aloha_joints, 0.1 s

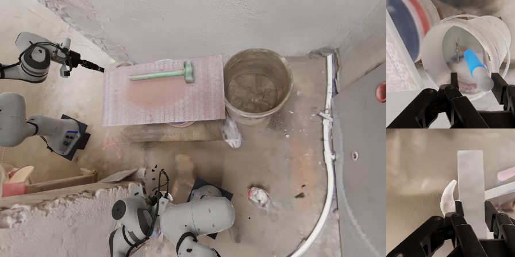R joints 38 -47 102 -166 86 125 -35, -132 -252 108, -7 -16 -99, -100 -3 7, 33. L joints -61 -20 49 -160 -47 157 30, 399 304 272, 15 -57 -81, 7 82 -57, 47. Camera 225 -518 1149, 7 25 -97, 39 -90 -20
[-1.071, -0.345, 0.848, -2.788, -0.827, 2.735, 0.527, 0.53, 0.658, -0.819, 1.783, -2.894, 1.506, 2.181, -0.602, 0.37]

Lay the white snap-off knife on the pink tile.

[-1.061, -0.357, 0.843, -2.808, -0.824, 2.748, 0.528, 0.54, 0.757, -0.809, 1.529, -2.950, 1.264, 2.095, -0.591, 0.00]
